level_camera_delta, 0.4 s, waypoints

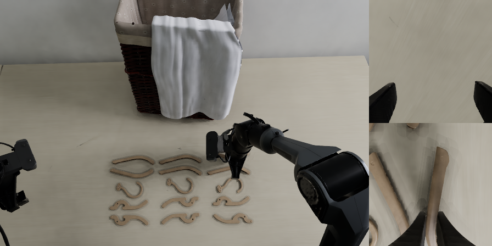R 149 831 332, -7 99 11, 10 -11 99, 11. L -424 732 207, -2 100 2, 54 2 -84, 80. Camera 855, 1 88 48, 100 -1 0

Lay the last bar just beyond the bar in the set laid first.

R501510497499500500489 L500500500500500500501
